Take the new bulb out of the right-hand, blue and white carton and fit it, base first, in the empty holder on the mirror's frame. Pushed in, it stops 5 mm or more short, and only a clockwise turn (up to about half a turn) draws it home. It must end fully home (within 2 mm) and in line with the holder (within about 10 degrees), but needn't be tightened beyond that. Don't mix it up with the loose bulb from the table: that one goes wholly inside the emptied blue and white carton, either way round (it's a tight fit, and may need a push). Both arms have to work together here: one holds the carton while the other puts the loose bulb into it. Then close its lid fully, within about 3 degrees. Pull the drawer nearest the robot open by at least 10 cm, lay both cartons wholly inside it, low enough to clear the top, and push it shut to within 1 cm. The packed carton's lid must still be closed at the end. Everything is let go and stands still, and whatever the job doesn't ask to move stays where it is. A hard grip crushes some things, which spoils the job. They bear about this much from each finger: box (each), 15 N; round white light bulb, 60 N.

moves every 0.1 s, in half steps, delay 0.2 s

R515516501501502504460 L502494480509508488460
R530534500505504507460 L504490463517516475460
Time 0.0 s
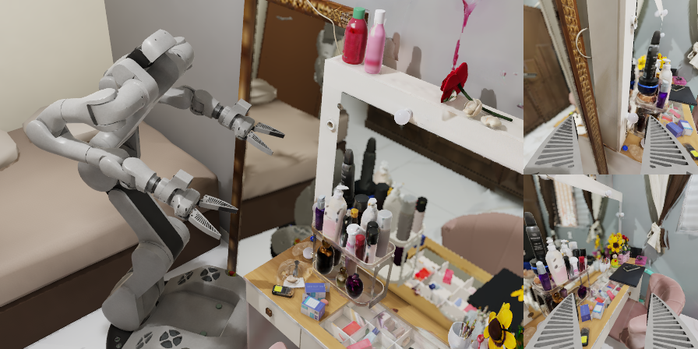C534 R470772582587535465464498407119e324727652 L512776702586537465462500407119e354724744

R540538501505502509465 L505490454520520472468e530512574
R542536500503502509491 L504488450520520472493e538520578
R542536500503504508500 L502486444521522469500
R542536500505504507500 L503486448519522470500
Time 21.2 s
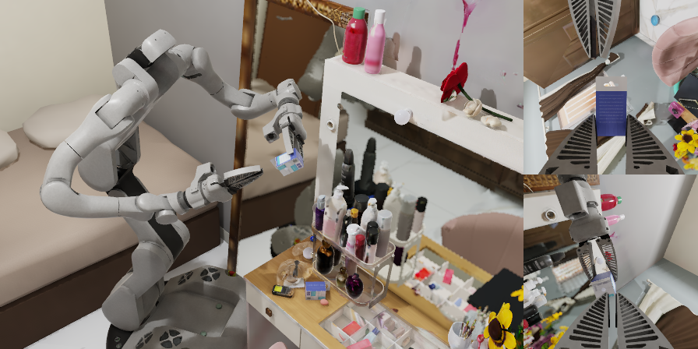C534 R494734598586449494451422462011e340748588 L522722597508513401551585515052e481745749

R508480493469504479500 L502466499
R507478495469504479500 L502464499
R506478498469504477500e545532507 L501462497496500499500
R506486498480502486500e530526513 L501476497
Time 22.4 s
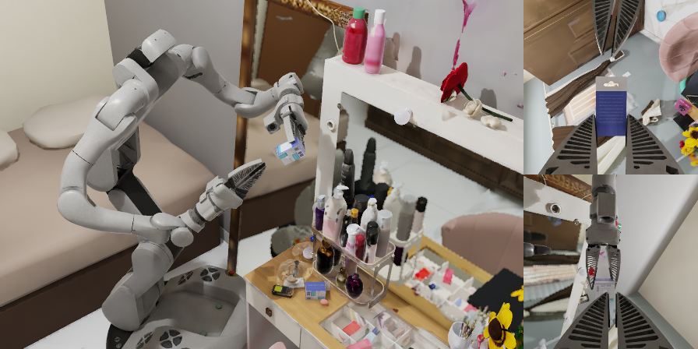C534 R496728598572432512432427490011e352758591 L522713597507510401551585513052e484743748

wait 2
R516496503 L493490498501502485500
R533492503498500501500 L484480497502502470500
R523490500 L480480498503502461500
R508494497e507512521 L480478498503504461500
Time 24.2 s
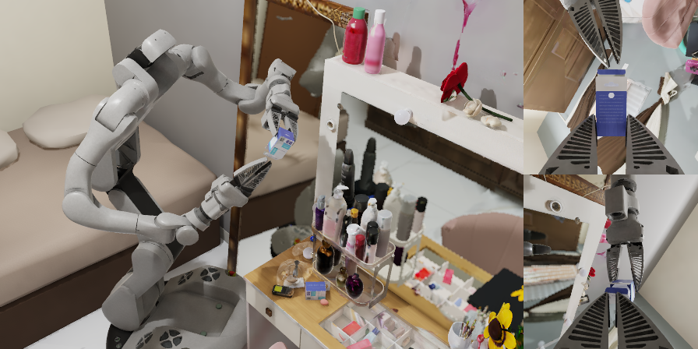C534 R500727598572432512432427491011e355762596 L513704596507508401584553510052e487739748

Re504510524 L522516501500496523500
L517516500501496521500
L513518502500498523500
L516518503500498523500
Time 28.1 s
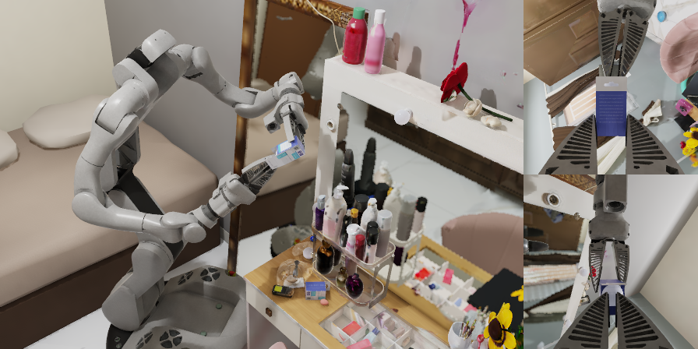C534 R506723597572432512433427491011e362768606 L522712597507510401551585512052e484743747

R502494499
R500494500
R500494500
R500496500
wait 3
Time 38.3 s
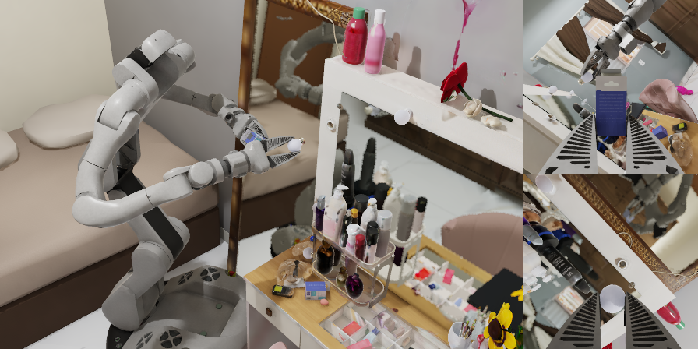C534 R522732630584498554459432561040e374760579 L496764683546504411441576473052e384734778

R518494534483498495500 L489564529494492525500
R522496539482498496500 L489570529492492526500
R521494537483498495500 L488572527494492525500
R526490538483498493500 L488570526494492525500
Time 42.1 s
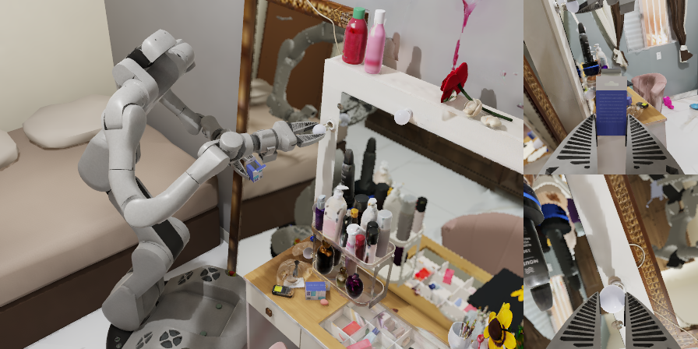C534 R544733657585507553452467581040e406763582 L489812704557520420418520447052e388735781

R513494508
R512496504
R510498505
R508498504
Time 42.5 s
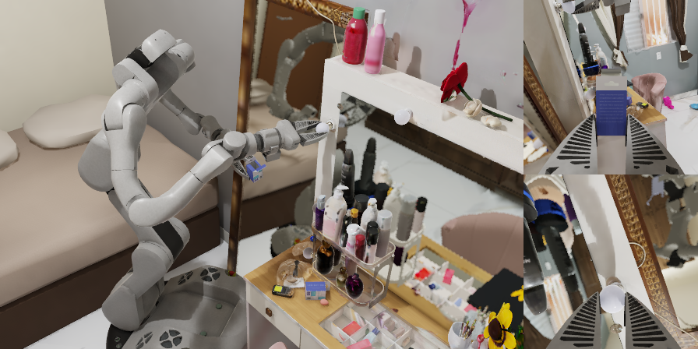C534 R547732659585506553452467581040e408763584 L489812704557520420418520447052e388735781

R506498504
R506500504
R506500504
R506500506
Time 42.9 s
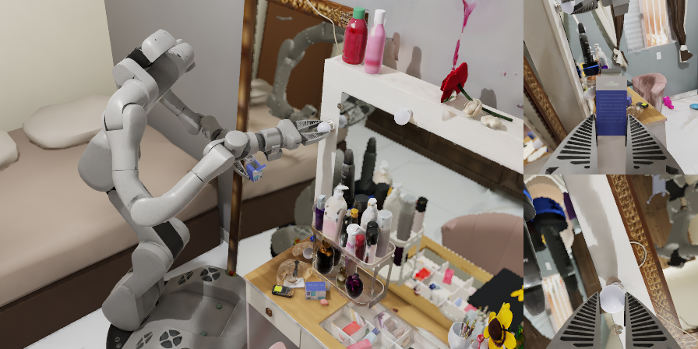C534 R548732660585506552452467581040e409763585 L489812704557520420418520447052e388735781

R507500508
R507500508
R505500509
R505500509
R505500509
R505500509
R505500509500498500509
R503500509
R503500509
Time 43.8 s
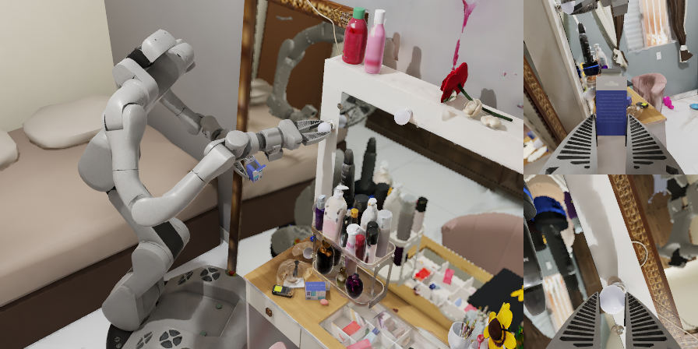C534 R548732659585506552453467582041e409763585 L489812704557520420418520447052e388735781

R501500508
R497500510
R497500510
R497500510
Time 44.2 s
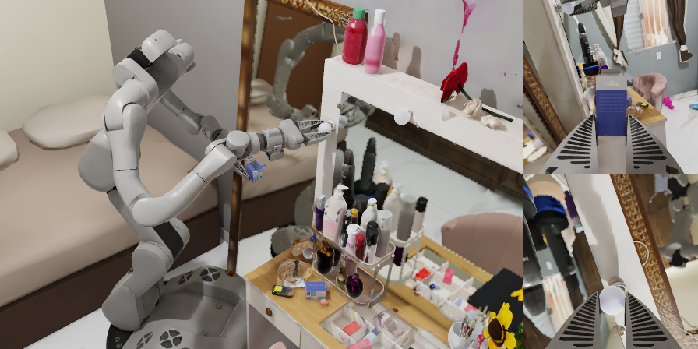C534 R549732659585506552453467582042e410764586 L489812704557520420418520447052e388735781

R497500510
R499500509513498512500
R498502507525498523500
R499500509530498525500
R499498509530498525500
R499498509533498527500
R501498508533498527500
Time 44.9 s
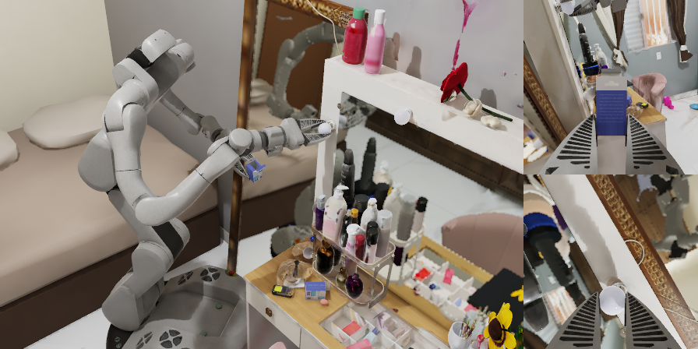C534 R550733660584510553459448575042e413764589 L489812704557520420418520447052e388735781

R501498508530498525500
R499498509530498525500
R499496509530498525500
R500494506532498525500
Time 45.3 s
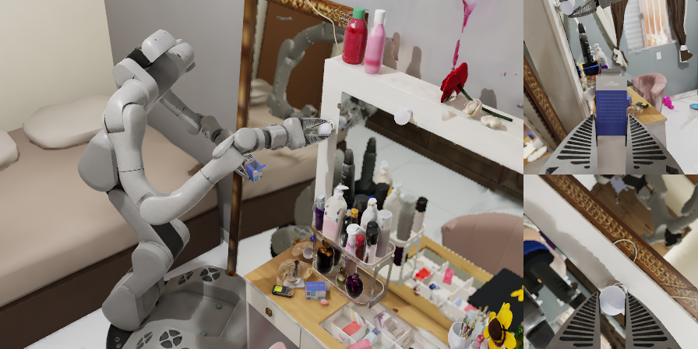C534 R550733660582514556471426561042e416765594 L489812704557520420418520447052e388735781

R502494506532498525500
R502494506533498527500
R501494504533500527500
R501492504530500525500
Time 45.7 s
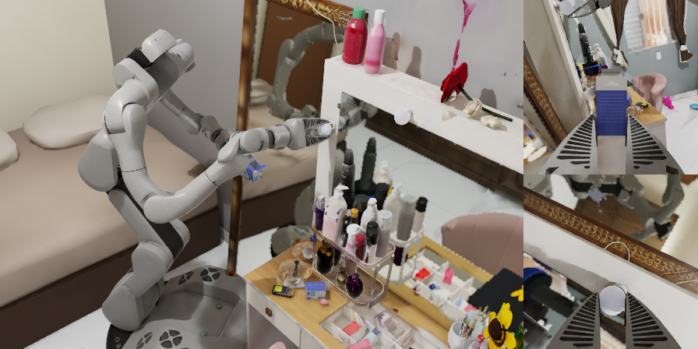C534 R550734661579517560487410542042e419765599 L489812704557520420418520447052e388735781

R501494504532500525500
R501494504532500525500
R499492504533500527500
R499492504533500527500
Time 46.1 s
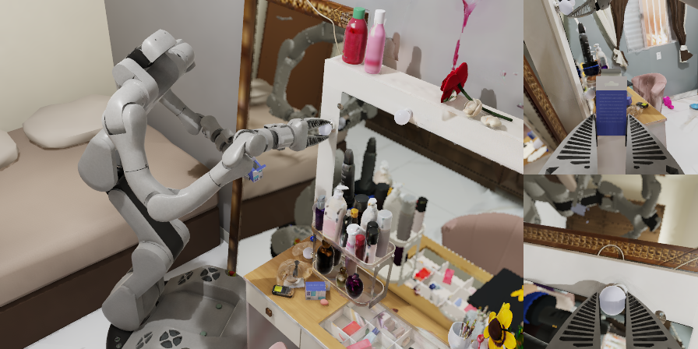C534 R550734661576518563505403523042e421765602 L489812704557520420418520447052e388735781

R499492504534500524500
R501492504534500524500
R501492504535500526500e504498501
R501492502533500527500e504498494
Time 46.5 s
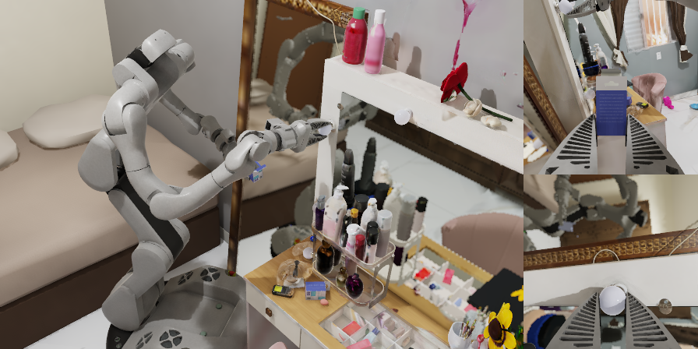C534 R550734661572518567523403501042e423765606 L489812704557520420418520447052e388735781

R503494501530500525500
R503492501532500525500
R503492501533500527500
R503492501533500527500e500500494
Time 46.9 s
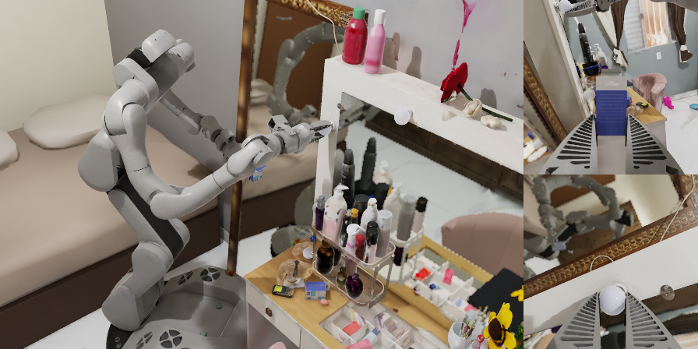C534 R549734662569517571541411481042e423765607 L489812704557520420418520447052e388735781

R503492503534500524500e497500486
R504494501532502525500
R504494501530502525500
R505492502533502527500e503500503
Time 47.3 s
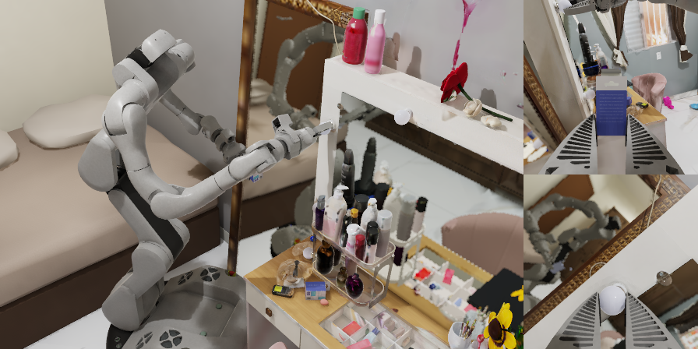C534 R549734662566513574557427462042e423765608 L489812704557520420418520447052e388735781

R505492502533500527500e501500496
R506496500530500525500
R504496501530500525500
R504496501533502527500
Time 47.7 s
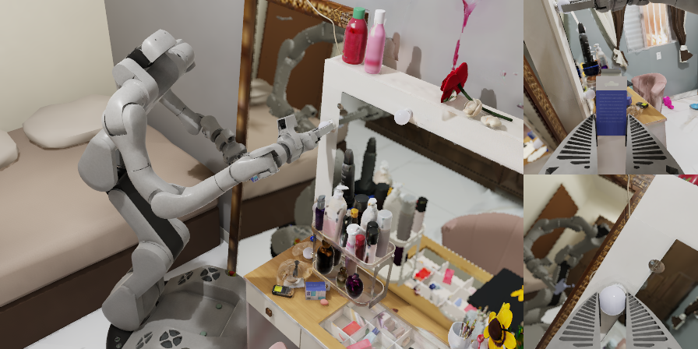C534 R550734663564509576569449448042e423765609 L489812704557520420418520447052e388735781

R504496501533502527500e498502507
R504496501533500527500e499500503
R504498499530500525509
R502498499531502527500
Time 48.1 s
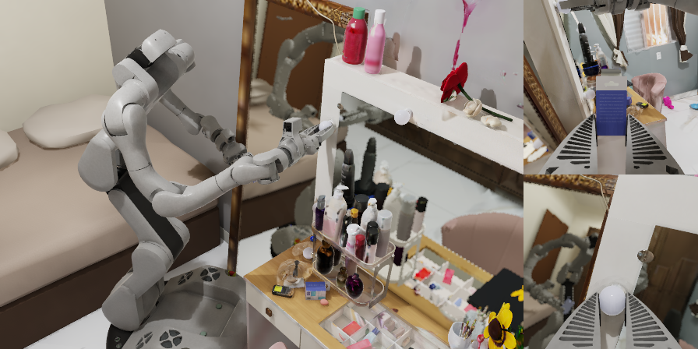C534 R550733663563504578576475440042e424765612 L489812704557520420418520447052e388735781

R503496501533502527500
R503498501533500527500
R503498501533500527500e502498518
R502498499533500527500e501498521
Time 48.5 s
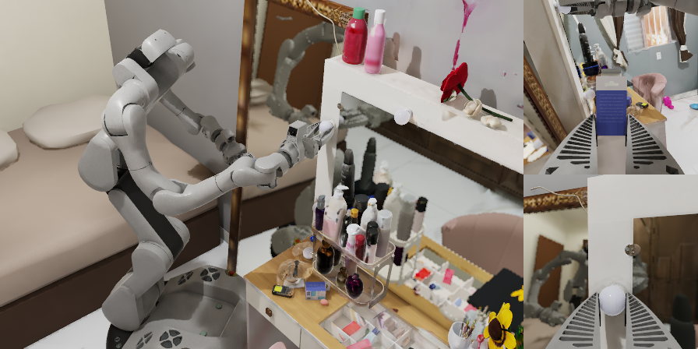C534 R550733664563499578578503437043e424765616 L489812704557520420418520447052e388735781

R502500499519500517500
R502498499506500506500
hold
hold
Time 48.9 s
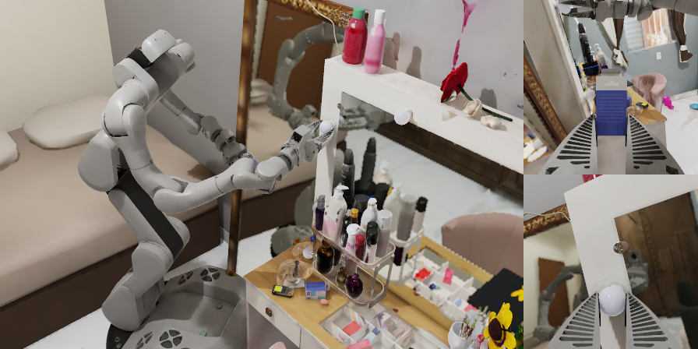C534 R550733664563495578576524440043e424765619 L489812704557520420418520447052e388735781

hold
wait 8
R501498497502502499519
R501498497502502499519
R499498498500500500512
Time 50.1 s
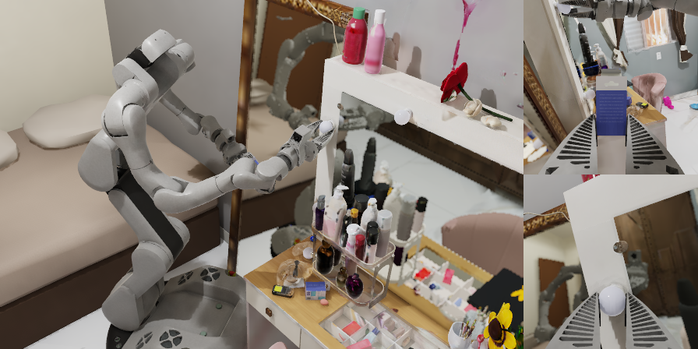C534 R550733664563495577576524440046e424765619 L489812704557520420418520447052e388735781

hold
hold
hold
hold
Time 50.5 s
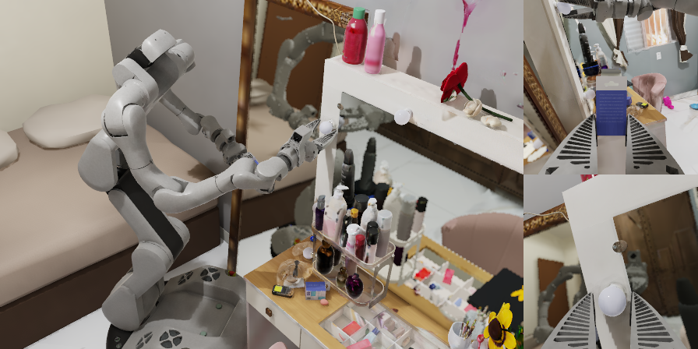C534 R550733664563496577576524439061e424765619 L489812704557520420418520447052e388735781

R478498480
R456498460
R445518453499502503500
R444530456496504506500
R461528473498504505500
R471544485493508509500
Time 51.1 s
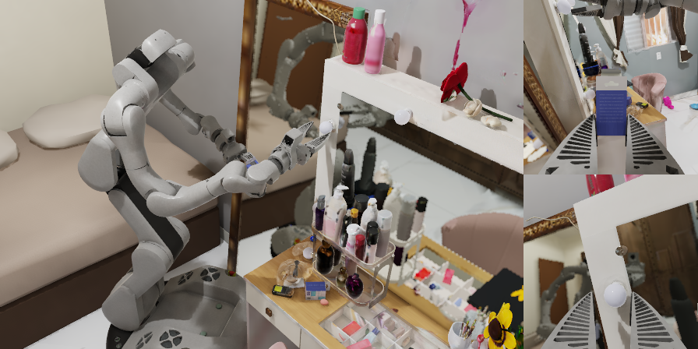C534 R542733656564496577575524438061e419767617 L489812704557520420418520447052e388735781

R474566488489512512500e445516494
R475578483486514515500e439516496
R475582490486514515500
R477582495484514516500
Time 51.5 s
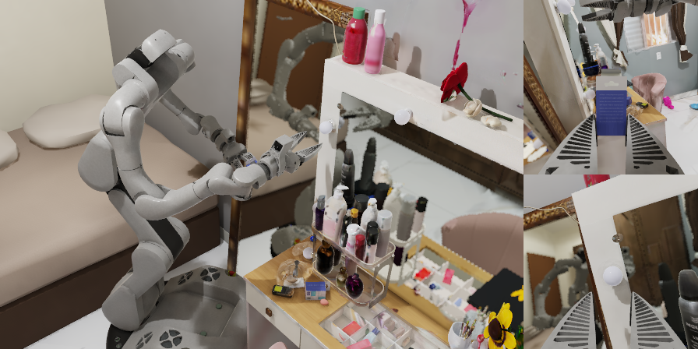C534 R537741652569503572569524432061e410770616 L489812704557520420418520447052e388735781

R478584497485514518500
R485556501491510512500
R484556502491510510500
R482570498488514513500
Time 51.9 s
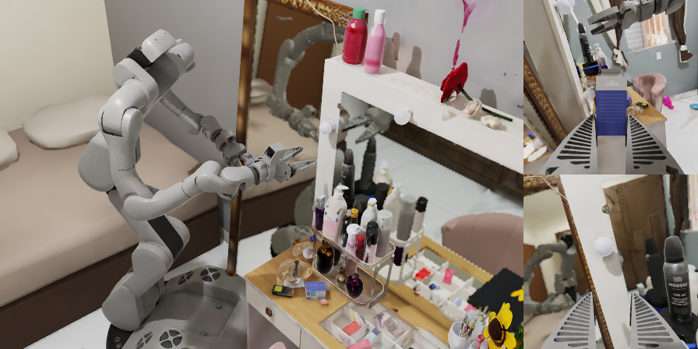C534 R533755650575517564560524423061e400772617 L489812704557520420418520447052e388735781

R478582497486514515500
R483556500491508512500
R484556497491510512500
R483570495488514513500
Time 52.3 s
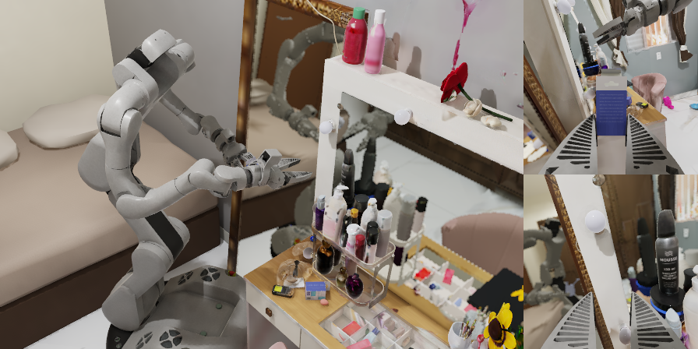C534 R531766649579527555551522417061e393773620 L489812704557520420418520447052e388735781

R478580497486514515500
R483554500491510512500
R483554500491510512500
R482568498488512513500
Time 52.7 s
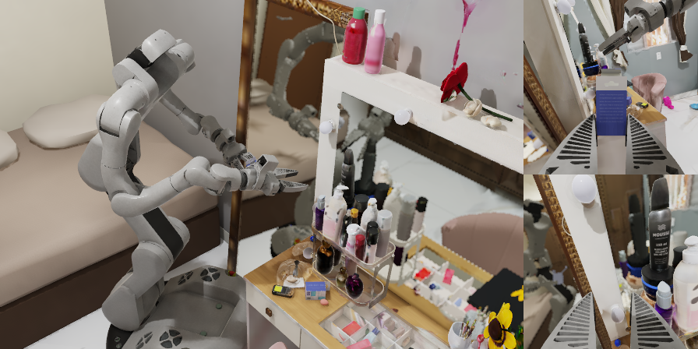C534 R528778647581538546542518411061e387773623 L489812704557520420418520447052e388735781

R478578497486514515500
R484552497491510510500
R485552499491510510500
R484568497488514513500
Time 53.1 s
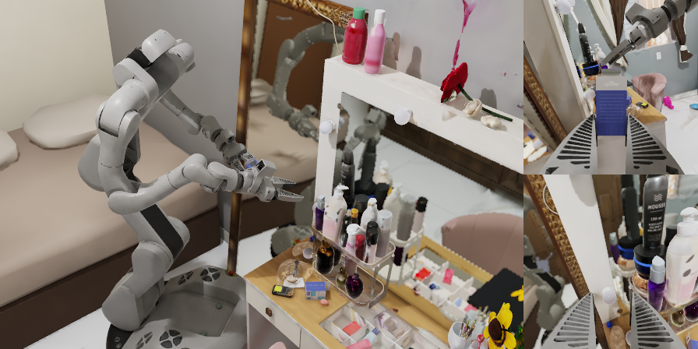C534 R525790646581547535533514407061e382772627 L489812704557520420418520447052e388735781

R478580499488516515500
R483552500493510511500
R486552503494512508500
R489566498491516510500
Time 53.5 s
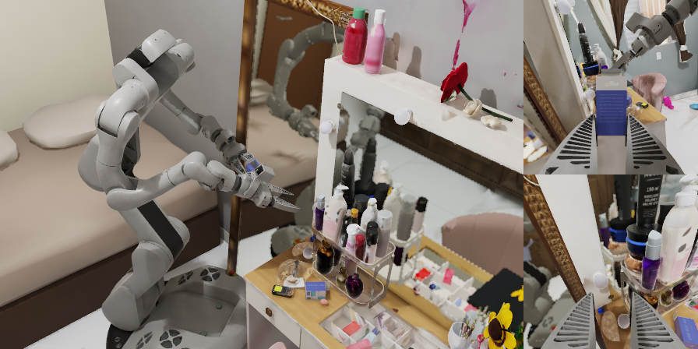C534 R523801645580556524523509403061e378771632 L489812704557520420418520447052e388735781

R487578505491518512500
R492576503493520509500
R494576508494520508500
R494572508496520506500
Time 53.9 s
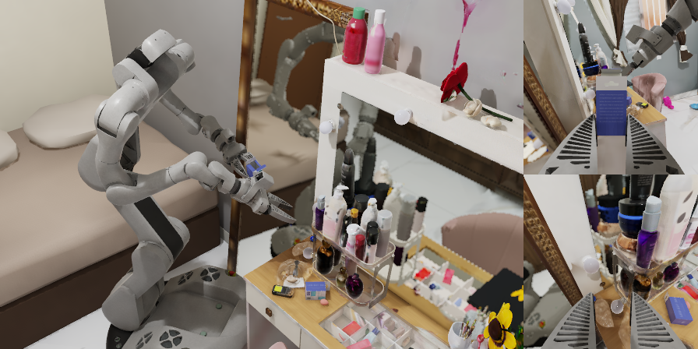C534 R521814643578562510511504401061e376769639 L489812704557520420418520447052e388735781

R502570512499522503500
R507572514500524500500
R508564516500522500500
R515562518503524497500e517490524
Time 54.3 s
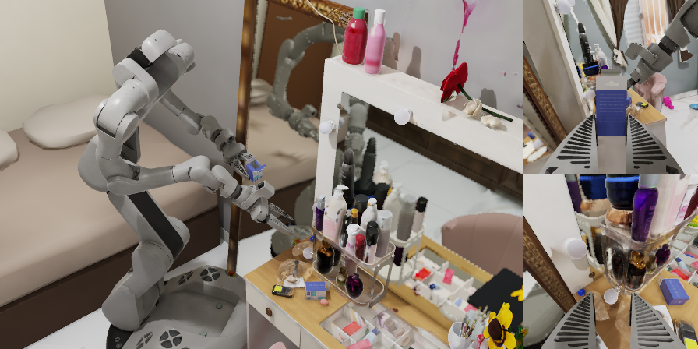C534 R522828643576564496495501400061e375765649 L489812704557520420418520447051e388735781

R521560516504526494500e523498511
R522550514504522492500
R517522513502512495500
R514518510502510495500
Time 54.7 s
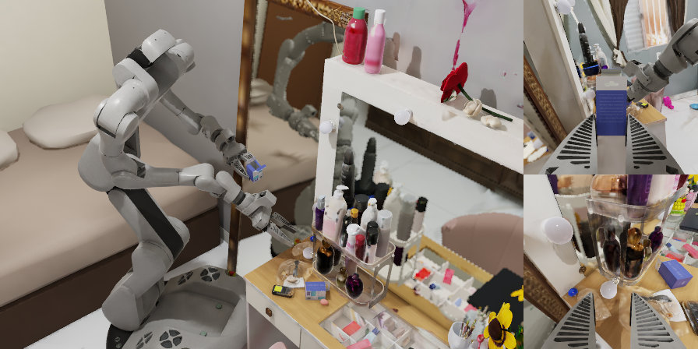C534 R524842645576563484477502403061e378762655 L489812704557520420418520447051e388735781

R514522504502512495500e519512483
R512524504503512497500e520516474
R515514501499508496500
R514510504499506496500
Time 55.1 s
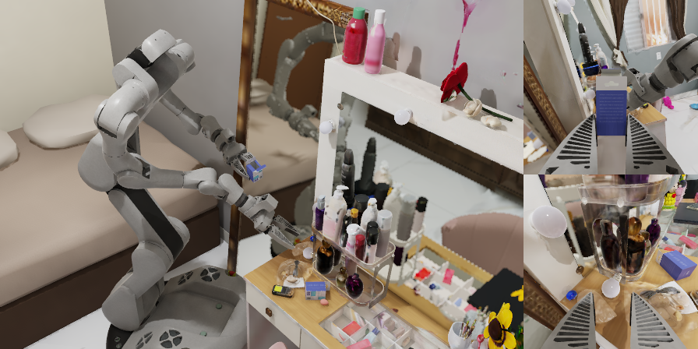C534 R526847647576562479469506405061e382762655 L489812704557520420418520447051e388735781

R510508509501504497500
R509506507501504497500e512512479
R508506506501506497500e512514474
R509504497
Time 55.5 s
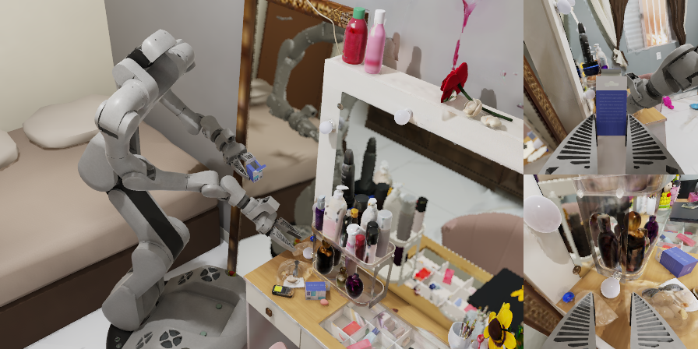C534 R528850648575561476464506407061e386763654 L489812704557520420418520447051e388735781

R509504501499504496500
R506502504
R505498507e504506486
R504494505e501508485
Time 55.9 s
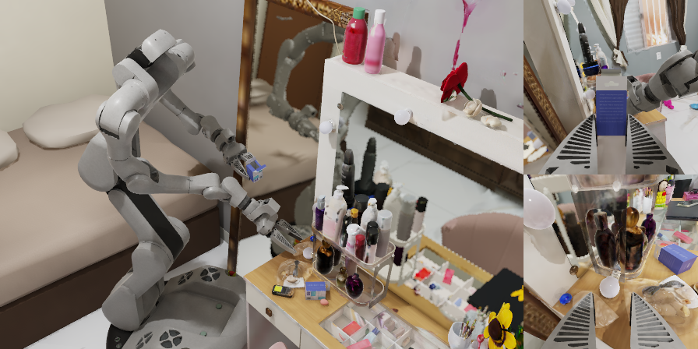C534 R528852647575560473461507408061e388765651 L489812704557520420418520447051e388735781

R504496499
R503496501
R501496504
hold
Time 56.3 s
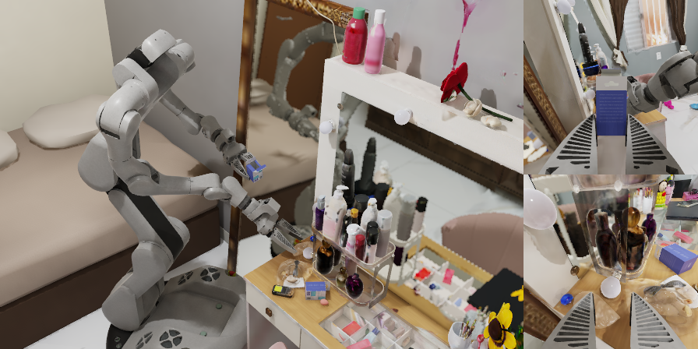C534 R529852648575560473461507408061e388766649 L489812704557520420418520447051e388735781

hold
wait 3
R519514493
R535526490
R538522489
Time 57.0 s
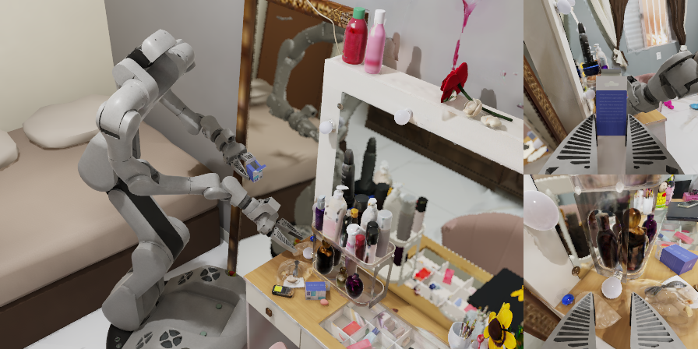C534 R529852648575560473462507408061e389766649 L489812704557520420418520447051e388735781

R534516488e542506481
R528516488e536506477
R525512487
R518508491
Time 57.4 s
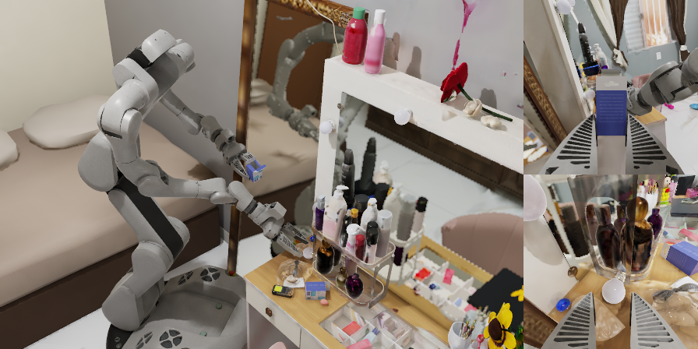C534 R535857647575560473461507408061e397766648 L489812704557520420418520447051e388735781

R514506497
R514506497
R511508496e517504483
R511508494e517504481
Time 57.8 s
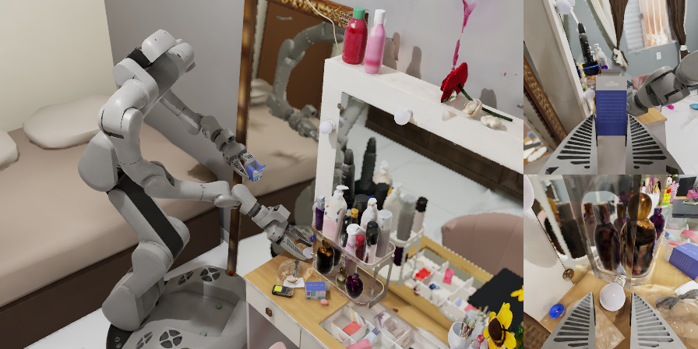C534 R538859646576559473462506408061e402766646 L489812704557520420418520447051e388735781

R513504489
R512504492
R508504499
R504500501
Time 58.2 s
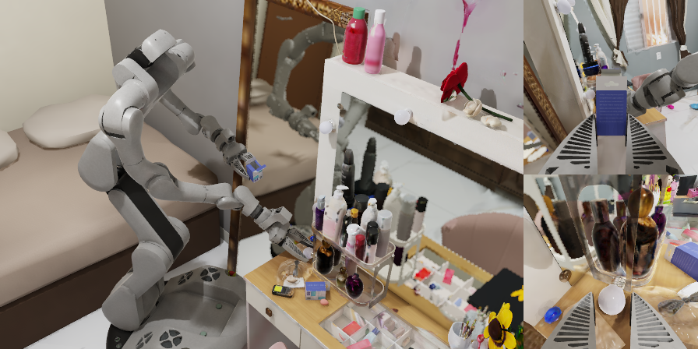C534 R540860645575560472461506408061e404766644 L489812704557520420418520447051e388735781

hold
hold
R498504501
R498504501
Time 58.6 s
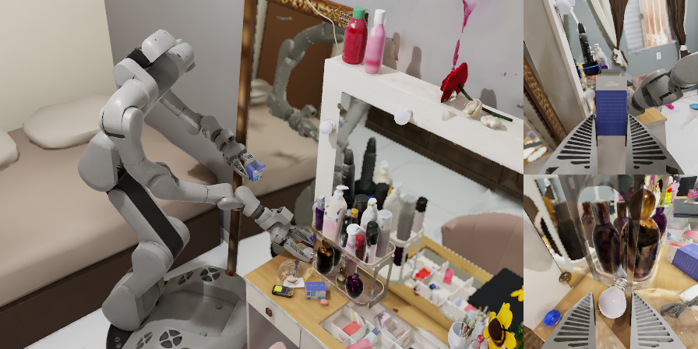C534 R541860645576559472461507408061e406766644 L489812704557520420418520447051e388735781

hold
R498502501502500499477
R500502500500500500477
R499502498500500500490
R499502498500500500495
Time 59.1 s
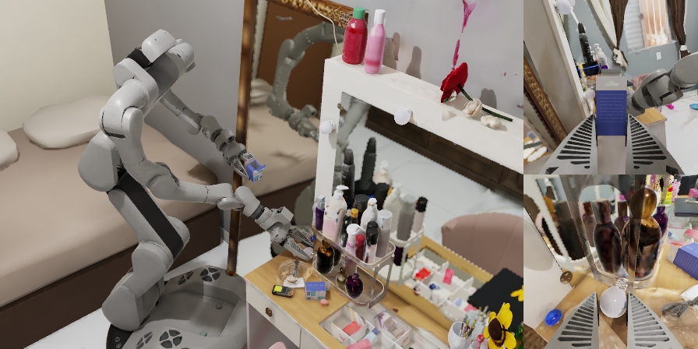C534 R541860645576559473462507408046e405766644 L489812704557520420418520447051e388735781

R499502498500500500495
R499500498500500500495
R499500498500500500505
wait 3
R482476504
R467452509500498500500
R455442516
R467466516
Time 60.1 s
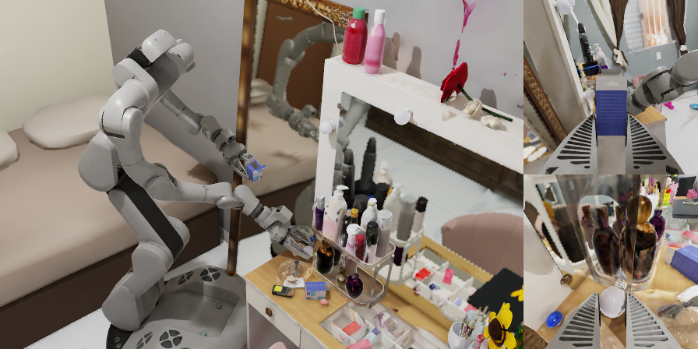C534 R540856644576559473461508408043e402767643 L489812704557520420418520447051e388735781

R468466511503484501500
R463450509503474501500
R459452504503474501500
R459462498499472503500
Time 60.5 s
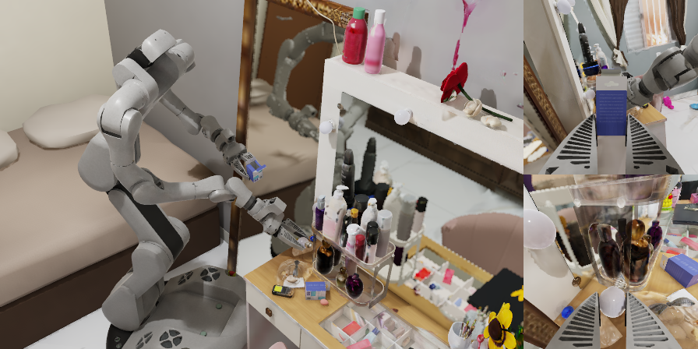C534 R534847646578559479467509406043e390770638 L489812704557520420418520447051e388735781

R459460491498464505500
R459462487496462508500
R461464484493462509500
R464466487493462509500
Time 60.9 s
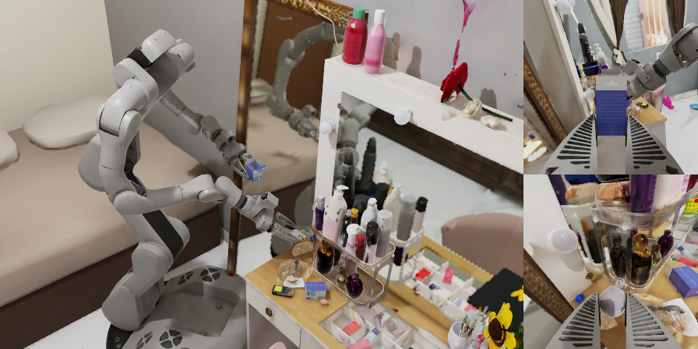C534 R526838645579561496489509401043e380772624 L489812704557520420418520447051e388735781

R469464483493462511500
R473466484493466511500 L505522479
R478468485493470511500 L509542459
R481474488494476508500 L513544457499502498500
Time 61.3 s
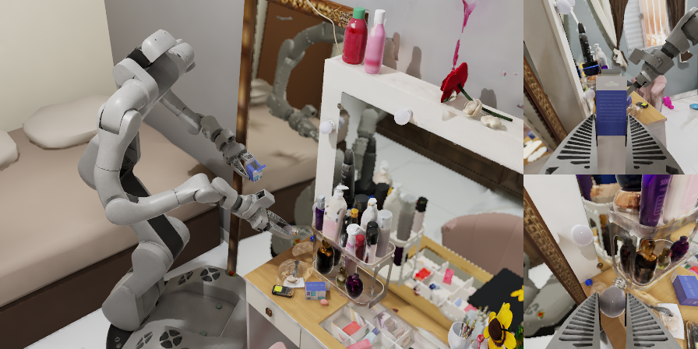C534 R519831643573567514514506401043e379772607 L489813704556520420418520447051e388736780

R482474485495478510500 L517544458
R476474487496476514500 L518546454500502494500
R484472484496480512500 L517540458500502494500
R482472485498480513500 L519538457
